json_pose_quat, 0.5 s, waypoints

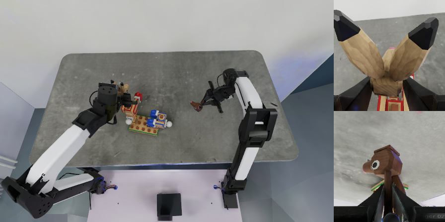R 384 -194 125, -2 62 -78, -95 -25 -17, 9. L 348 179 267, 83 -12 -55, -13 -99 1, 37. Camera -90 -9 918, 48 0 -88, 0 -100 0
{"right": {"position": [0.384, -0.194, 0.125], "rotation": [0.260, -0.763, 0.556, 0.203], "gripper": 0.009}, "left": {"position": [0.348, 0.179, 0.267], "rotation": [0.037, 0.878, -0.054, 0.474], "gripper": 0.037}}

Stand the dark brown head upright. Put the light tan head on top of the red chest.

{"right": {"position": [0.383, -0.180, 0.104], "rotation": [0.248, -0.715, 0.589, 0.282], "gripper": 0.000}, "left": {"position": [0.327, 0.171, 0.240], "rotation": [0.002, 0.864, 0.008, 0.503], "gripper": 0.000}}
